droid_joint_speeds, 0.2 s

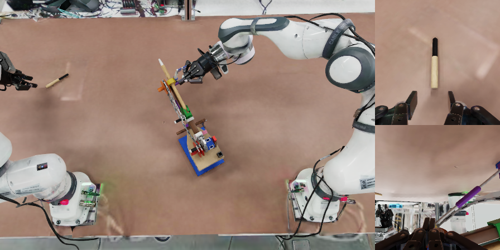R joints 3 48 39 -95 54 125 54, 442 45 165, -45 82 -35, -87 -49 -1, 1. L joints 16 23 21 -122 -54 132 129, 500 787 85, 30 -37 -88, -79 -62 -1, 46. Camera -85 18 1042, 34 0 -94, -1 -100 -1

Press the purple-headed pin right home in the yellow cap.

[-0.28, -0.10, 0.03, -0.23, 0.05, -0.12, -0.19, 1.00, 0.00, 0.00, 0.00, 0.00, 0.00, 0.00, 0.00, 0.46]
